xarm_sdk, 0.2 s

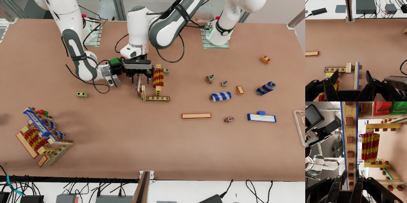R 351 -60 175, -20 98 0, -1 0 -100, 31. L 485 -46 215, 50 -1 -87, -3 -100 -1, 80. Camera 839 24 935, -32 0 -95, -1 100 0
right.set_servo_cartesian([351.4, -59.7, 174.6, -89.9, 0.3, 11.4])
right.set_gripper_position(303)
left.set_servo_cartesian([484.8, -45.9, 214.7, -179.4, -29.7, -1.9])
left.set_gripper_position(772)

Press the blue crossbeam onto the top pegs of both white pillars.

right.set_servo_cartesian([351.5, -59.8, 174.6, -90.0, 0.3, 11.3])
right.set_gripper_position(4)
left.set_servo_cartesian([485.0, -47.9, 213.6, -179.4, -29.8, -1.5])
left.set_gripper_position(775)
